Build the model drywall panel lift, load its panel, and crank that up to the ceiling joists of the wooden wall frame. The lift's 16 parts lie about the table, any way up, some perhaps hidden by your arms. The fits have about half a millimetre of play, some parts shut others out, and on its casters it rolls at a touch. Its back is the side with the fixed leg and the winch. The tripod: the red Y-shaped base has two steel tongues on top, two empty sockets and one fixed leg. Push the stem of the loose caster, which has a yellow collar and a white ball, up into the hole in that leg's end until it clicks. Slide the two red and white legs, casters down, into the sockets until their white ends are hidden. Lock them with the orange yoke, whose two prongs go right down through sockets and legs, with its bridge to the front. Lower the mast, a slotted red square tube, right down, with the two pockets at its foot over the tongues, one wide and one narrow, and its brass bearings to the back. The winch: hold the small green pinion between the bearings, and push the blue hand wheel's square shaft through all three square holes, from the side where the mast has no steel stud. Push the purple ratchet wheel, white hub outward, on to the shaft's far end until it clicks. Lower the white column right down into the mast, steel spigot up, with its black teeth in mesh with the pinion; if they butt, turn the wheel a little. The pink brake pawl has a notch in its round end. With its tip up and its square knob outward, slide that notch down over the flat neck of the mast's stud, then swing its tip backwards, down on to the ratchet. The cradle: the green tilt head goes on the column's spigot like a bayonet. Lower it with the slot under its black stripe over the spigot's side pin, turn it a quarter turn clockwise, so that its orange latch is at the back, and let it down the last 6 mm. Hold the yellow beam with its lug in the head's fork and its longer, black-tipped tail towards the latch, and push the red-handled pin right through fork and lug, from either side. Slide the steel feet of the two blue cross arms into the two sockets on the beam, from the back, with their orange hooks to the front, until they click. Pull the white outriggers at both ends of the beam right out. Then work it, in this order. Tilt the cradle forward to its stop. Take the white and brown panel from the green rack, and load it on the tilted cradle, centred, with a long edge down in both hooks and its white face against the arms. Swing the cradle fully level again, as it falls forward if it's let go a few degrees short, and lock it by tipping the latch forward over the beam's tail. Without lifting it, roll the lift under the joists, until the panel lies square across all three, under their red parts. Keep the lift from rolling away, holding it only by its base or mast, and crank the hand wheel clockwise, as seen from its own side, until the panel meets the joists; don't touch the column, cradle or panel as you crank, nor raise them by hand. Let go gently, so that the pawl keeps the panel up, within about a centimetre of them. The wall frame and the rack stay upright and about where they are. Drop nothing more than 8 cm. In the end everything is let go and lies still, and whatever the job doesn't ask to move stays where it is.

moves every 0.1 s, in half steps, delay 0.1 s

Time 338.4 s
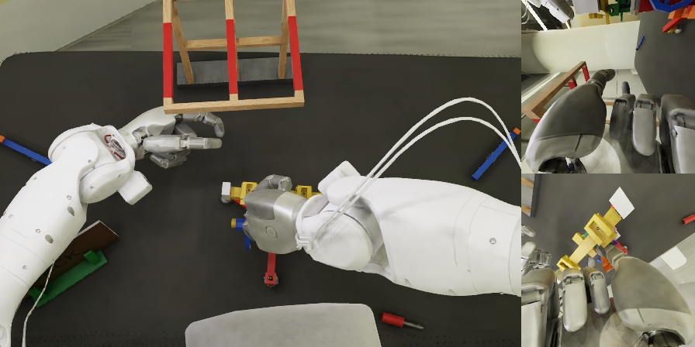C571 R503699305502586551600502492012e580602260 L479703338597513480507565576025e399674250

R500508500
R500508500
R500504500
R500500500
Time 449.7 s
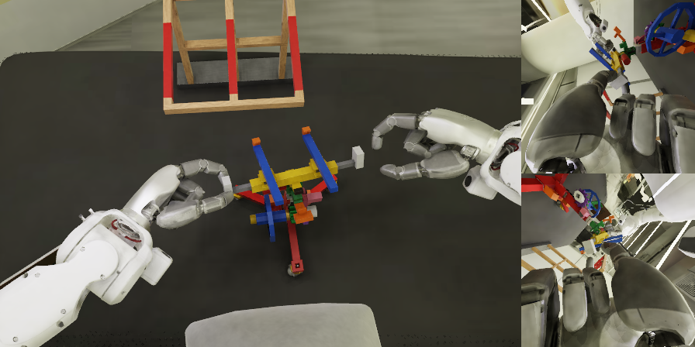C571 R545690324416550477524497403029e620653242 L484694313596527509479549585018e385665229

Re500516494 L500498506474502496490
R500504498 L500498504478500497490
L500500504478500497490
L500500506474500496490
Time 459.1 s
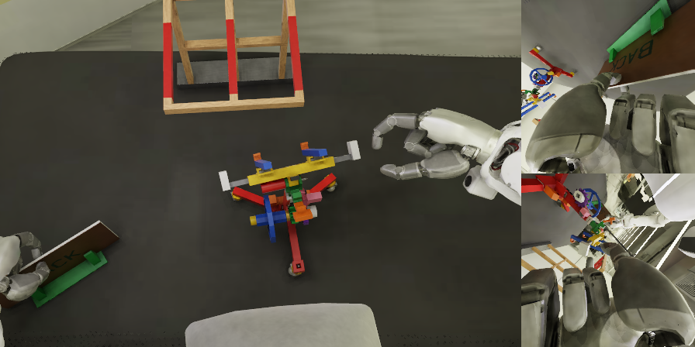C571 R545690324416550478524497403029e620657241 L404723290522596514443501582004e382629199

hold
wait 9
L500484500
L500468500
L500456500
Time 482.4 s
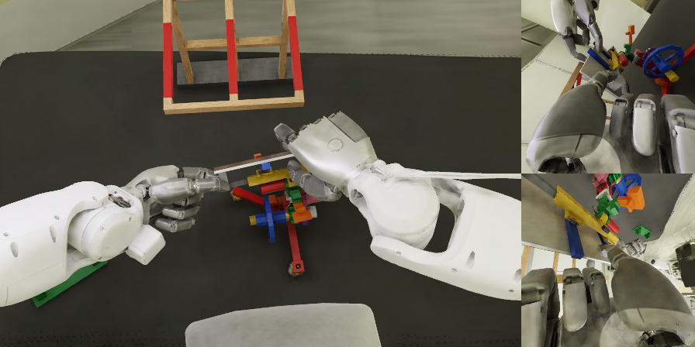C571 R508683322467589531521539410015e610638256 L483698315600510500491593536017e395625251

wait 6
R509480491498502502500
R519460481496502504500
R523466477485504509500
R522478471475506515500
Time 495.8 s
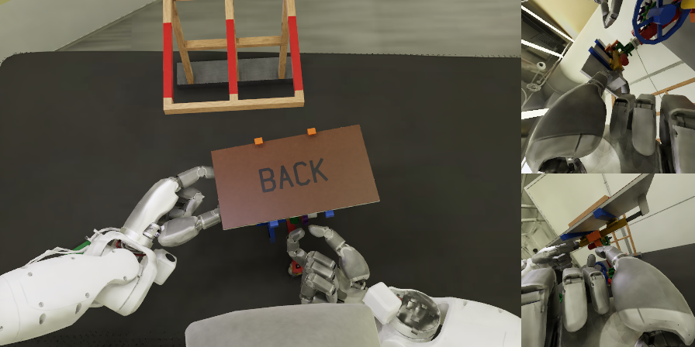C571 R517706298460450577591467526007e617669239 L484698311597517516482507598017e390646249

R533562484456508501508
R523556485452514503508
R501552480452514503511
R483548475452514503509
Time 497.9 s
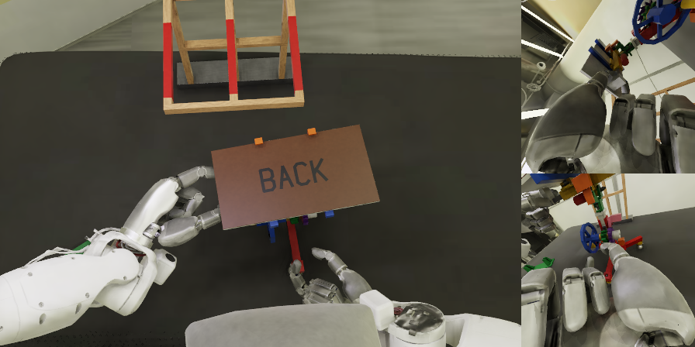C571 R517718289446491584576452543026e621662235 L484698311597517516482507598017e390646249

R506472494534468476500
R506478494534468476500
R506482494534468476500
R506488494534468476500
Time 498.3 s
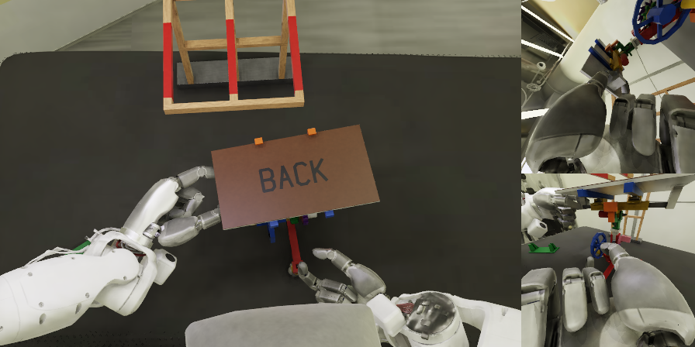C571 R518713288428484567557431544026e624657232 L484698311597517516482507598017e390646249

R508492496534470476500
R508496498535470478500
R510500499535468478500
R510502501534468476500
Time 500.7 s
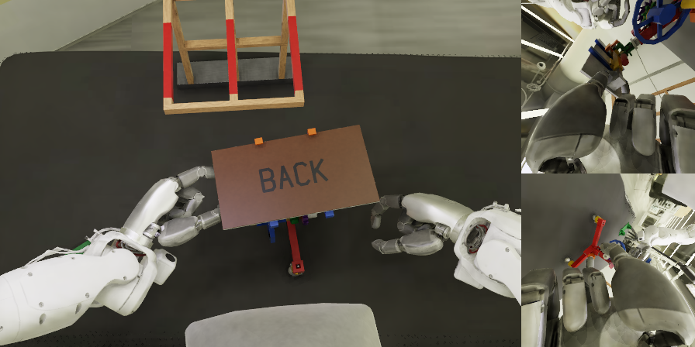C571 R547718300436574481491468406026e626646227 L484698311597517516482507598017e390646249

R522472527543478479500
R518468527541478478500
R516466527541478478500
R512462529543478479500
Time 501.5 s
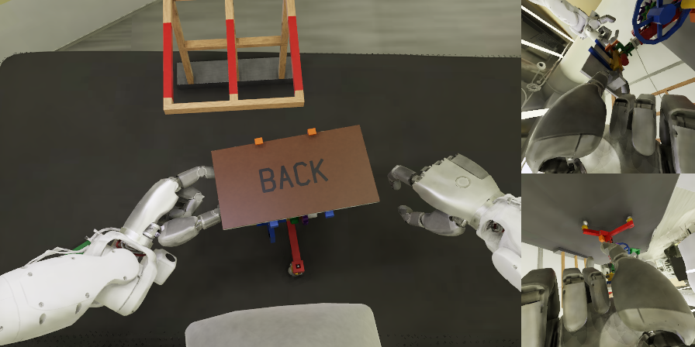C571 R554703313466592521526530408026e627644222 L484698311597517516482507598017e390646249

R498458528542480476500
R498456528542478476500
R496456526542478476500
R497474514523488487500
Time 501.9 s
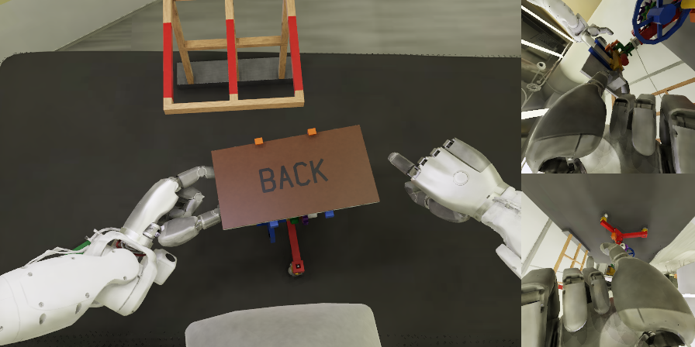C571 R554695318476588542544548425026e627643223 L484698311597517516482507598017e390646249

R498494502
hold
hold
R499492512483504515500
R499484522464506530500
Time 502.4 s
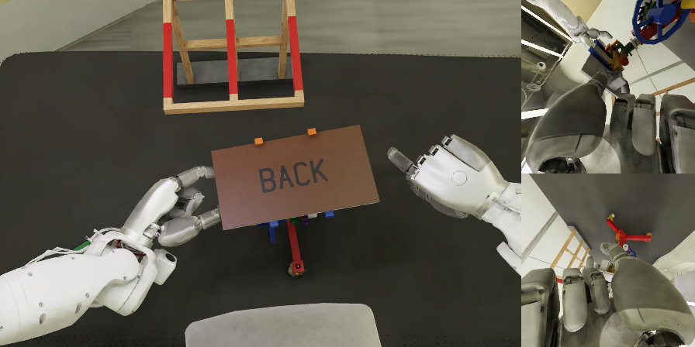C571 R554691320477585547549552430026e627643224 L484698311597517516482507598017e390646249

R497484524460506534500
R497486524462508534500
R497490522462508534500
R497492520462508534500
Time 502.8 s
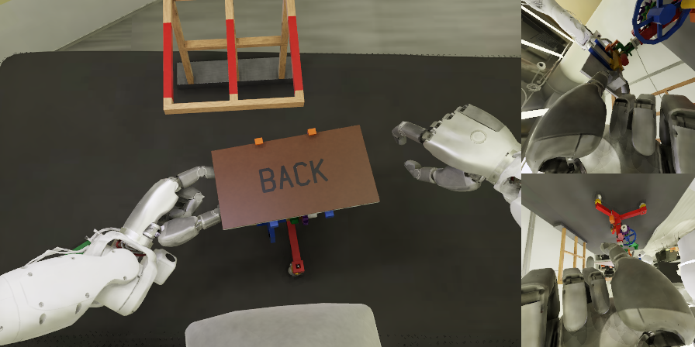C571 R554688326456587523532539414026e625641231 L484698311597517516482507598017e390646249

R499498518460508534500
R501504516460508534500
R501510512462508534500
R501514510462510534500
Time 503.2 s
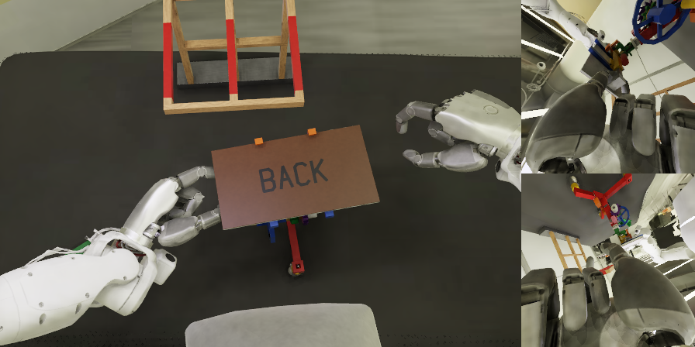C571 R554688330435576502518518403026e622642237 L484698311597517516482507598017e390646249

R502520508460510534500
R502524504460508534500
R502528500460510532500
R502532496460510532500
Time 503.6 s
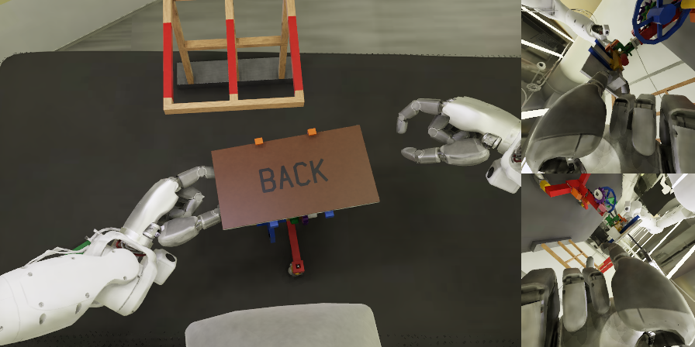C571 R554692331417555487509491401026e620645242 L484698311597517516482507598017e390646249

R502534492458510532500
R501536490458510532500e496538504
R499536486460510532500e498542498
R499538480458510532500
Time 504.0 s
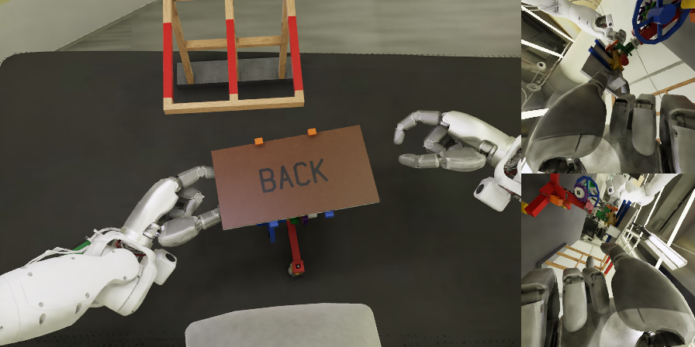C571 R555699330406527481508463408026e619652244 L484698311597517516482507598017e390646249

R495534478458510532500
R493532476460510532500
R490526471458510532500
R488522469458510532500
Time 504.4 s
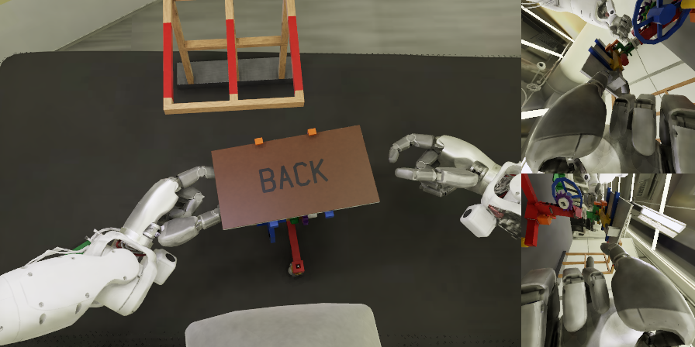C571 R554706325401497485514438423026e619657243 L484698311597517516482507598017e390646249

R486516469458510532500
R482512467458508532500
R480508467458508530500
R478504467458510530500
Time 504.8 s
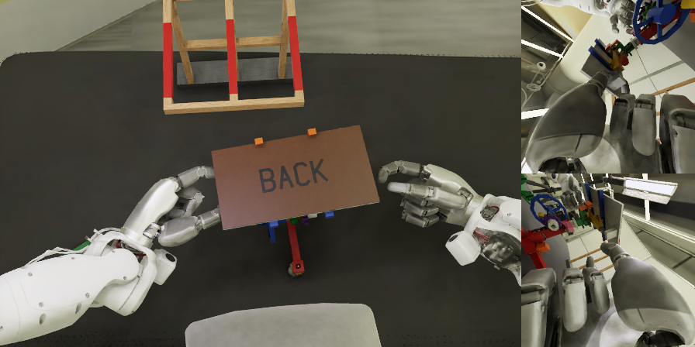C571 R550708318405470498527421445026e620659239 L484698311597517516482507598017e390646249

R476500466458510530500
R474496464458510530500
R472494464458510530500
R470492466456508527500
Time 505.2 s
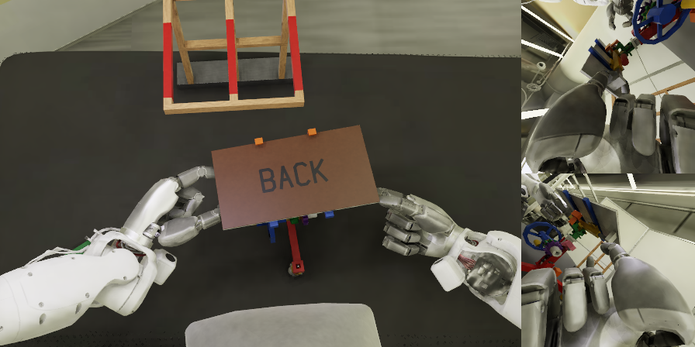C571 R544708311415451518543415469026e622659235 L484698311597517516482507598017e390646249

R468492468456508527500
R468492468456510527500
R468494468454508527500
R466494470454508527500
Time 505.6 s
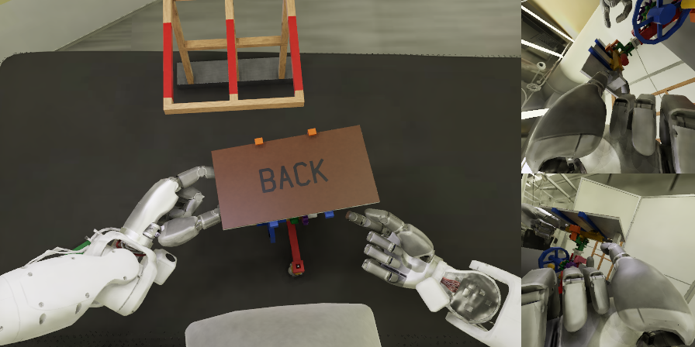C571 R537706304429444542560420494026e624659231 L484698311597517516482507598017e390646249

R466498472455508523500
R466502474455508523500
R467508476455510523500e501512490
R467512476453510521500e498514494
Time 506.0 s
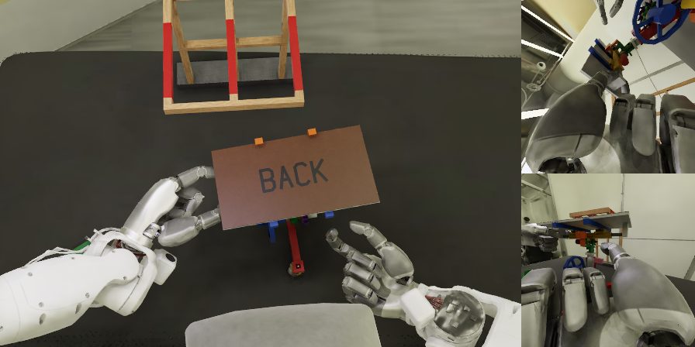C571 R529706298443450565574435515026e624659230 L484698311597517516482507598017e390646249

R469522478451510521500
R471526480453510519500
R471534482453512517500
R473542486453512517500
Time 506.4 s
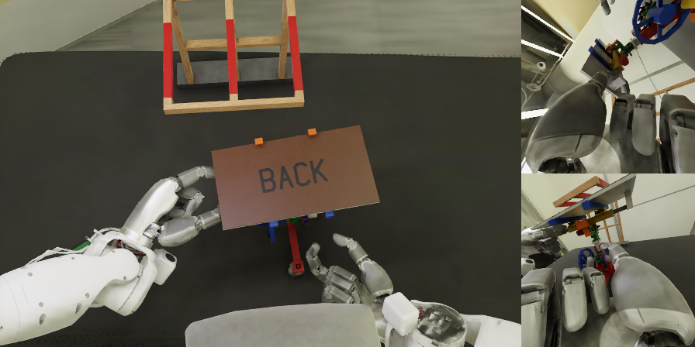C571 R524710294454467583584454528026e623662230 L484698311597517516482507598017e390646249

R475552486453514517500
R477558487453516517500
R479564489453518517500
R479568491453518515500
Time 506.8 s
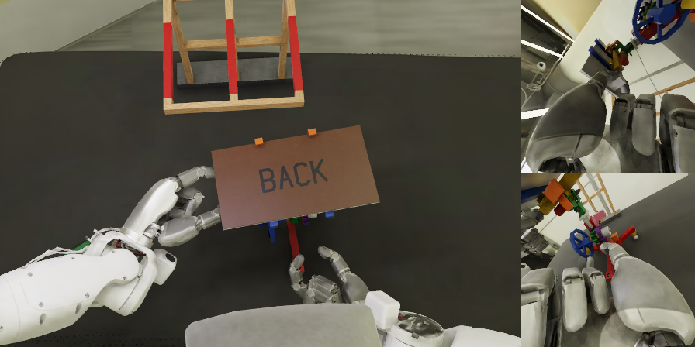C571 R519721291467495594592477531026e620667234 L484698311597517516482507598017e390646249

R486538495475510509500
R496508498
hold
hold
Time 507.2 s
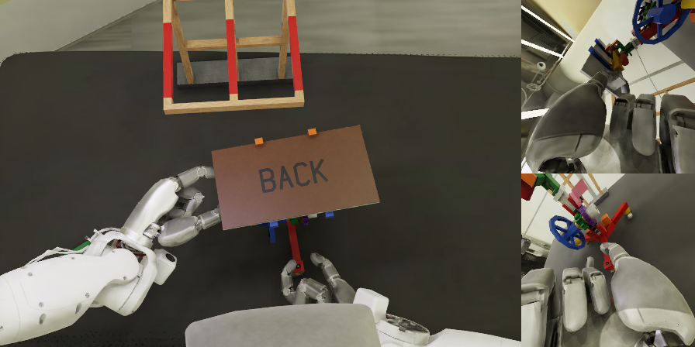C571 R516729290475512596596489526026e617672237 L484698311597517516482507598017e390646249

hold
R500510506488500505500
R499520512475502511500
R492536500476510507500
R483550485480516503500
R489532487490510501500
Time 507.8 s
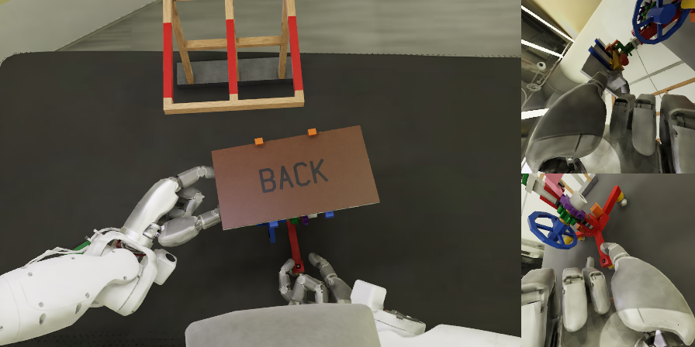C571 R515734291478524594597497523026e616673238 L484698311597517516482507598017e390646249

R496506496
hold
hold
R500506508492502500500
R497508514484504497500
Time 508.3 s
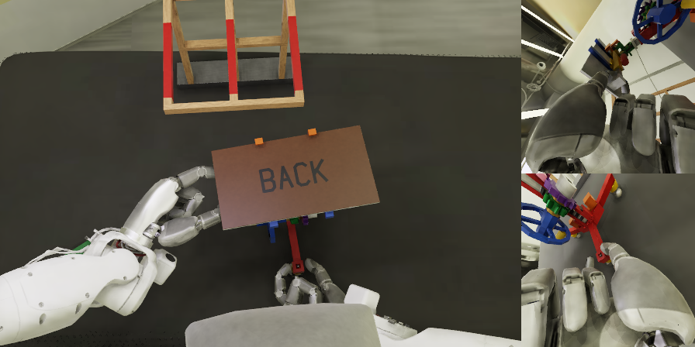C571 R514738289482530594598499519026e614677239 L484698311597517516482507598017e390646249

R497506514484504497500
R497506514488502499500
R497506512490502499500
R497506510490502499500e496512494
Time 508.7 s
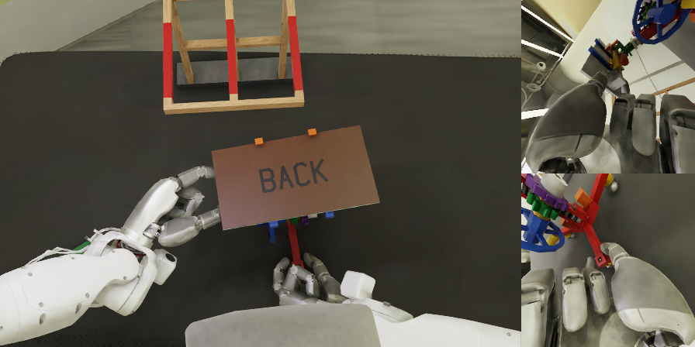C571 R514740292485539591599499517026e613677241 L484698311597517516482507598017e390646249

R500506508492502500500e497516490
R500506506492502498500
R498506506494502498500
R498504508496500500500
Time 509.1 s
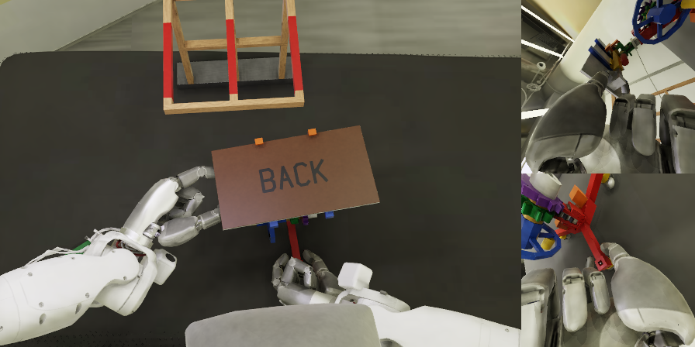C571 R513741294487545588599499515026e612678240 L484698311597517516482507598017e390646249

R500504508494500500500e499514488
R500502506494502500500e497518484
R500504502
R500504504
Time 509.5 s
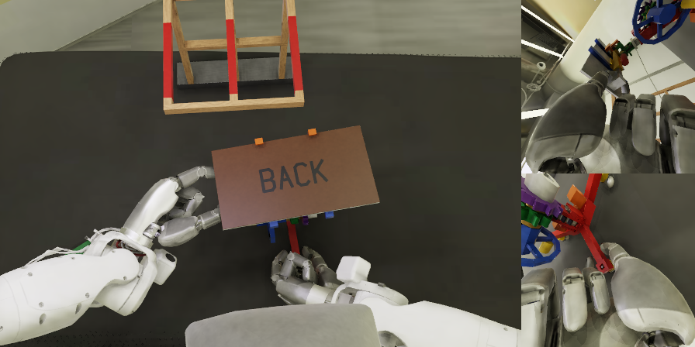C571 R513741296488548587599499514026e611681239 L484698311597517516482507598017e390646249

R498504504498500500500
R498504506
R500504506498500500500e495518486
R500504506e495522482
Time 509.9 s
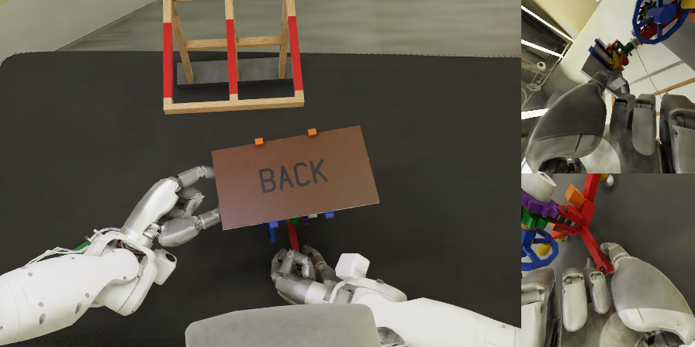C571 R513742297488549586599499514026e610682239 L484698311597517516482507598017e390646249

R498506502496500500500
R498504504
R500502504
R500500502500500500484e497510490
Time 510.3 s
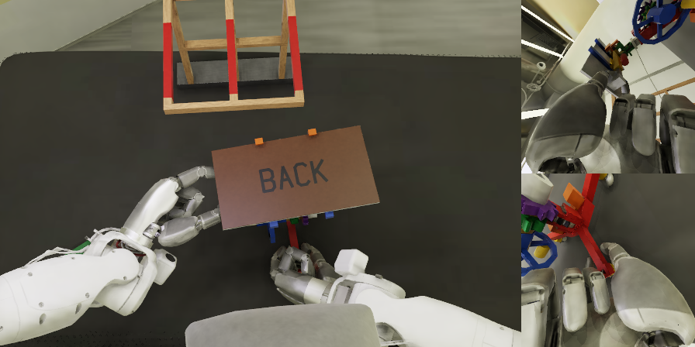C571 R513743298488550586599499514026e610684237 L484698311597517516482507598017e390646249

R500500500500500500484e497510490
R500502498498500500495
hold
hold
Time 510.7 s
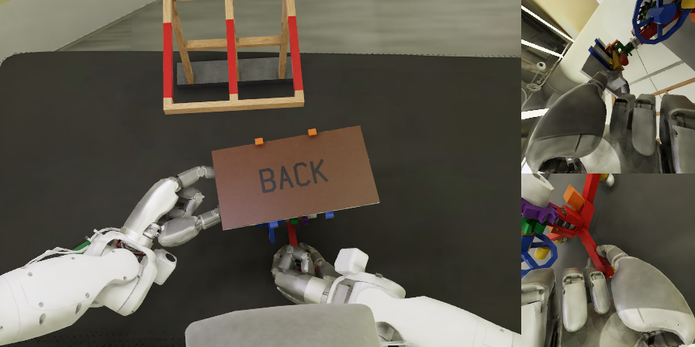C571 R513743298488551586599500514013e609685236 L484698311597517516482507598017e390646249

hold
hold
R500500500500500500487
R500500500500500500487
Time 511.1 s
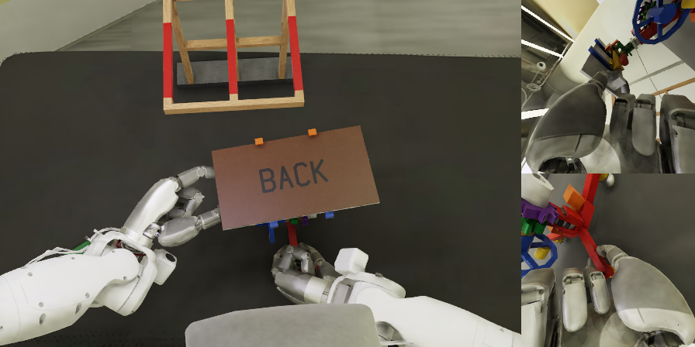C571 R513743298488551585599500514013e609685236 L484698311597517516482507598017e390646249

R500500500500500500491
R498500500500500500491
R500500500500500500491
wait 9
L500500500500500500518
L500500500500500500518
L500500500500500500512
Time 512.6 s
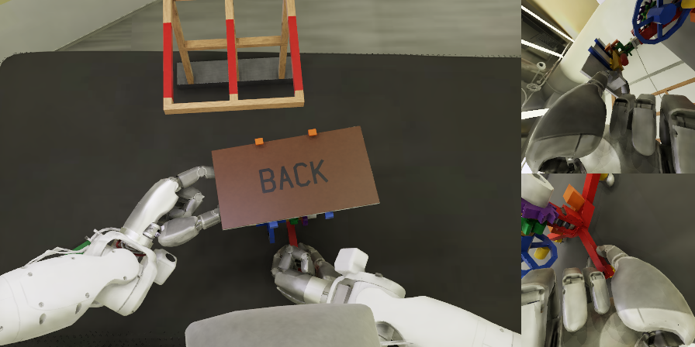C571 R513743298488551585599500514012e609685236 L484698311597517516482507598023e390646249

hold
hold
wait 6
L488500499
L476498497
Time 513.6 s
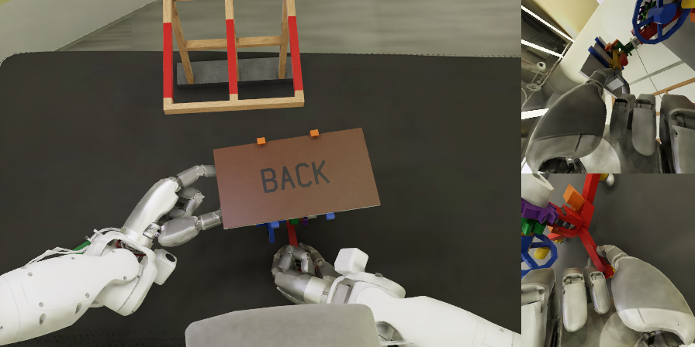C571 R513743298488551585599500514012e609685236 L483698311597517516482507598029e390646248

L472498498498498500500
L472498498e480514461
Re497512488 L484498497e484520467
Re497514486 L482506501492498498500
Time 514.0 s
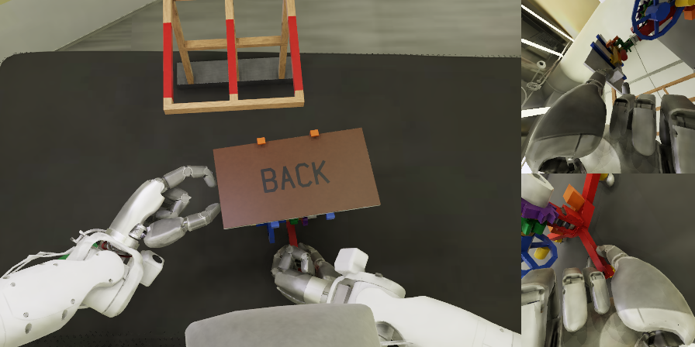C571 R513743298488551585599499514012e609685236 L478697311597517517482508598029e387647243

R498502498 L478510505488496493500
R498500502 L474510506488494493500
L482506503492496496500
R498500504 L486510507490494493500e495514486
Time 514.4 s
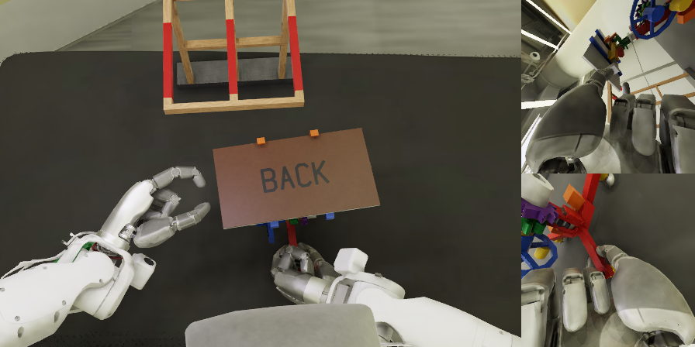C571 R513743298488551585599500514012e609687235 L474699311597514518479516597029e385648239

R496500506 L485516513483492491500e497518488
R496500508e491516491 L481522513481492491500
R498500506e493516490 L488512507488496493500
R494500508 L489510509486494493500
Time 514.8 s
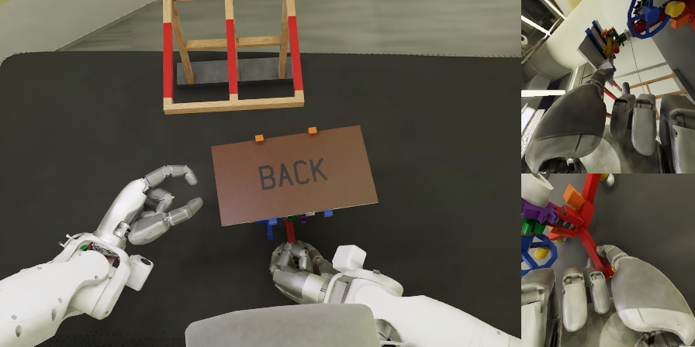C571 R512743299488551585599500514012e608688234 L470702314597510522476528593029e385650238

R491500515 L487516515483492489500
R491500515500502500491 L485518515481492489500
R489500519 L487516515479490489500e498514492
R487500523 L487516517479490489500e498516492
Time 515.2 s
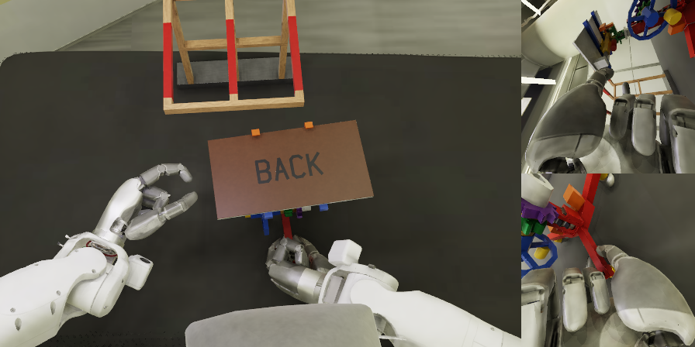C571 R510743302489551585599500513012e606690235 L468705317596506527473542587029e385651238

R487500521500502500491 L487518515481492489500
R487500521e480518503 L489516515483492489500
R487500523e478518503 L491516515483492491500
R487500523 L491516515483492491500
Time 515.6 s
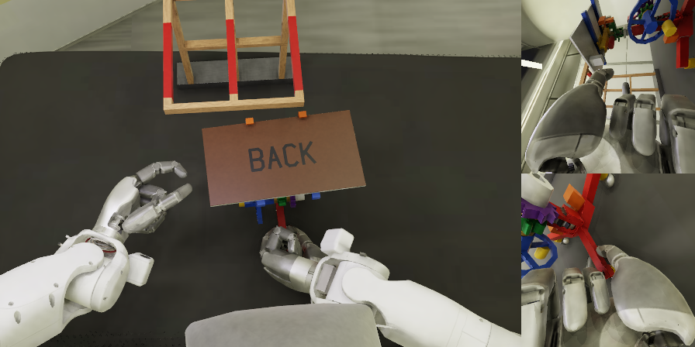C571 R507743307490551586599500512012e602692237 L465708320595502532472556578029e385653238

R487500523500502500491 L493516516483492491500
R485500523 L495516516483492491500
R485500523 L495516516483492491500
R487500523500502500491 L495516514483492491500
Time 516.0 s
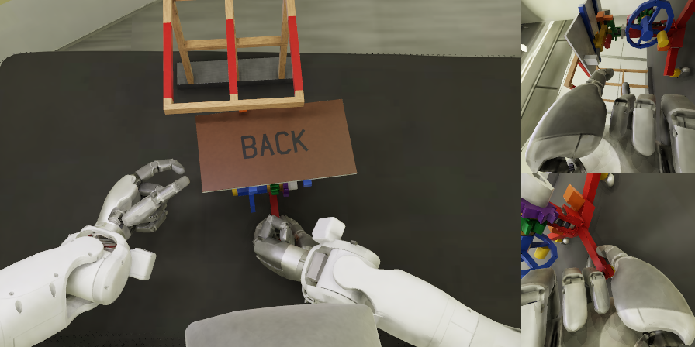C571 R504743312491551586599500511012e598694240 L464712324592500538472568567029e386654239

R487500523 L495516514482492493500
R487500523 L495516514484492493500
R487500523500502500491 L495516516485492491500e502512502
R485500523 L497516514483492491500e502512502
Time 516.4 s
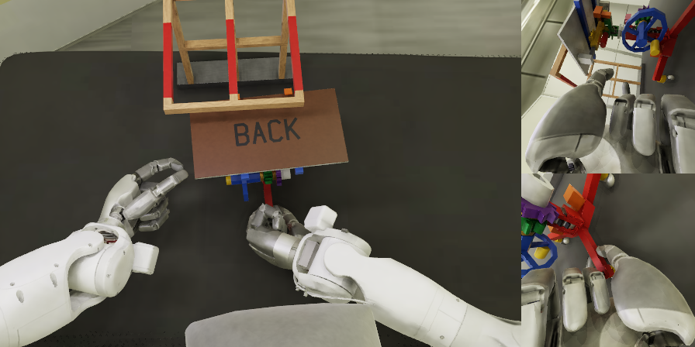C571 R501743317491550586599500510012e594695243 L463715327590500544472578556029e387655241

R485500523 L497516514482492493500
R487500523498502500491e474514504 L495514514484492493500
R487500523e472514504 L495514514485490491500
R485500523 L497514514485490491500
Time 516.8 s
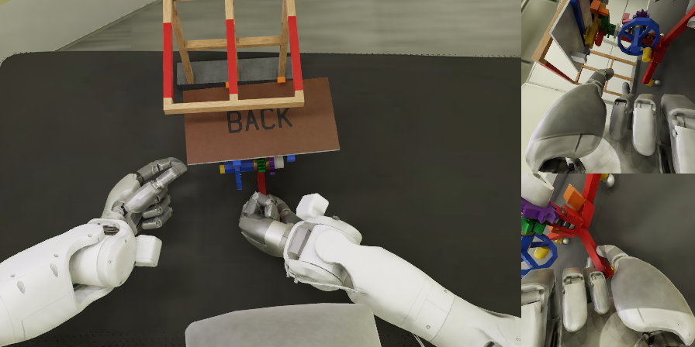C571 R499743322492551586600499509012e589697245 L462718329587500549474585546029e387657241

R485500523500502500491 L497512516484490493500
R487500523 L495512516483490491500
R487500523 L497512514483490491500
R487500523500502500491 L497512516483490491500
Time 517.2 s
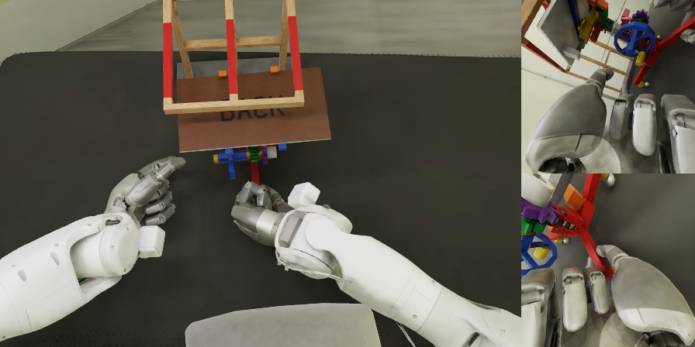C571 R495743327493551586600499508012e585697248 L461721333583501555477592532029e388658243

R487500523 L497510516483490489500
R487500521 L497510514485492491500
R491500511 L500506508490494495500
R491500511500502500491e482510497 L500504508490494493500
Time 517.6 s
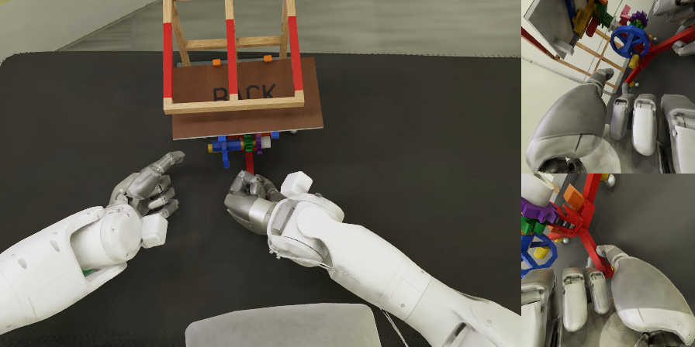C571 R492743332494550586600499507012e580697251 L461723336579503561482597518029e390658245

R491500515e478510499 L499508512489492491500
R491502513 L499508512486492493500
R491500511 L499506510486494493500
R494500508 L498504508492496496500
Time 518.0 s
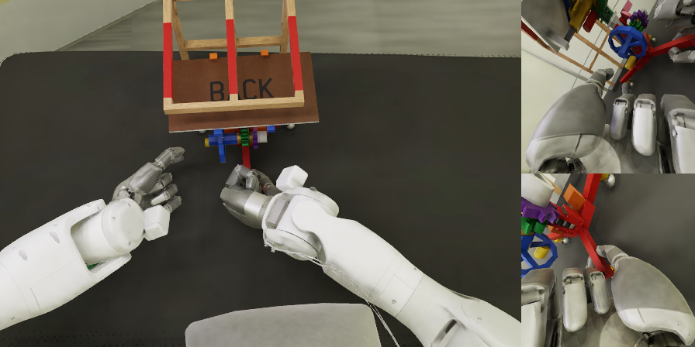C571 R491743335495550586600499506012e576698252 L461725338576505565487599508029e391659247

R496502508 L500506508492496496500
R493500510500502500491 L500506508490494493500
R493500510 L500506508490494493500
R496502508 L500508508490496495500
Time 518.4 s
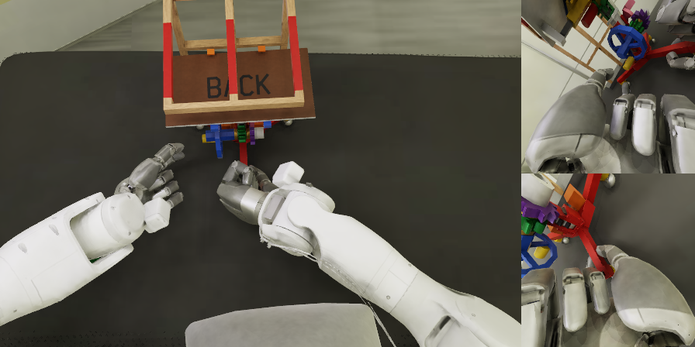C571 R489743337496550586600499506012e574698253 L460726340573506568492600501029e391659248

R498500508 L502506508490496495500
R498500506 L502504506492496496500
R498502504 L500502504494498498500
R498502504 L500504504494496498500
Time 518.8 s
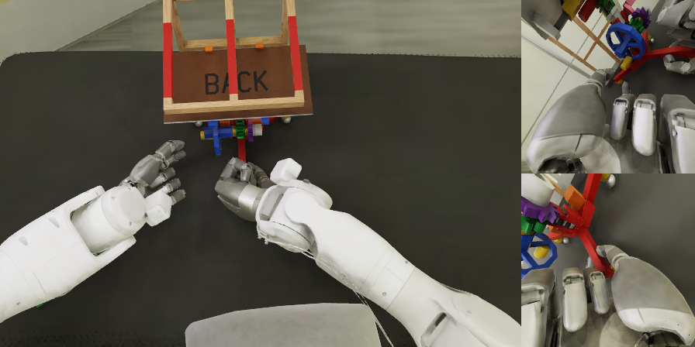C571 R489743338496550586600499506012e573697254 L461727341572507569495600495029e392660249

R498500504 L500504506494496498500
R498500504e490508493 L500504506494496498500
R498502504e488508493 L500504506494496496500
R498502504 L500506506492498496500
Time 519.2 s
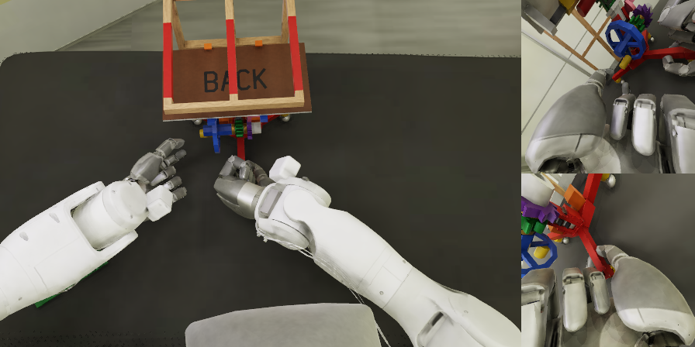C571 R488743339496550586600499506012e572698254 L461728342570509571497599490029e393660250

R498500504498502502491 L502506504492498496500
R498500504 L502504506494496498500
R498502504 L500504506494496498500
R498502504 L500504504492496496500
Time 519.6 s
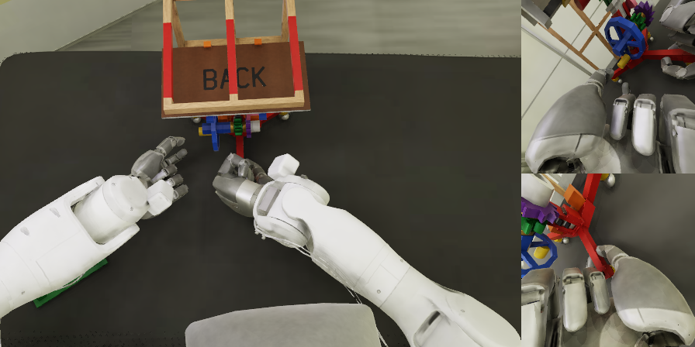C571 R488743340496551586600499505012e570698254 L461729344569511572500599485029e394661251

hold
hold
hold
hold
